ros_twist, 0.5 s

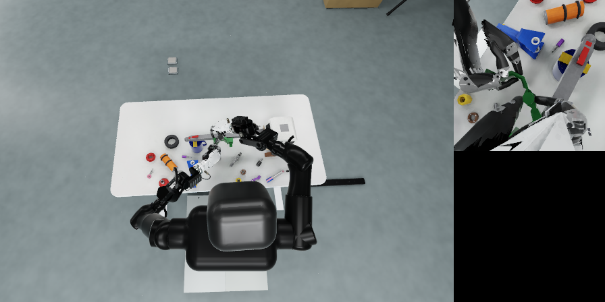R 439 73 187, -35 37 -86, 82 57 -9, 13, tips -17 124 197, -18 158 214, -29 117 165, -49 121 160, -70 124 156. L 399 90 142, 71 8 -70, 13 -99 1, 6, tips 20 115 205, 22 154 208, 30 114 157, 51 119 153, 72 125 149. Camera 2 26 1207, 35 -1 -94, 0 -100 1

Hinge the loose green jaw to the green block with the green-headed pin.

right_twist: {linear: {x: 0.002, y: -0.003, z: -0.007}, angular: {x: 0.00, y: 0.00, z: 0.00}}
right_gripper: {position: 0.000}
right_thumb: {thumb_x: 0.000, thumb_y: 0.000, thumb_z: 0.000}
right_index: {index_x: 0.000, index_y: 0.000, index_z: 0.000}
right_middle: {middle_x: 0.000, middle_y: 0.000, middle_z: 0.000}
right_ring: {ring_x: 0.000, ring_y: 0.000, ring_z: 0.000}
right_little: {little_x: 0.000, little_y: 0.000, little_z: 0.000}
left_twist: {linear: {x: 0.000, y: 0.000, z: 0.000}, angular: {x: 0.00, y: 0.00, z: 0.00}}
left_gripper: {position: 0.000}
left_thumb: {thumb_x: 0.000, thumb_y: 0.000, thumb_z: 0.000}
left_index: {index_x: 0.000, index_y: 0.000, index_z: 0.000}
left_middle: {middle_x: 0.000, middle_y: 0.000, middle_z: 0.000}
left_ring: {ring_x: 0.000, ring_y: 0.000, ring_z: 0.000}
left_little: {little_x: 0.000, little_y: 0.000, little_z: 0.000}
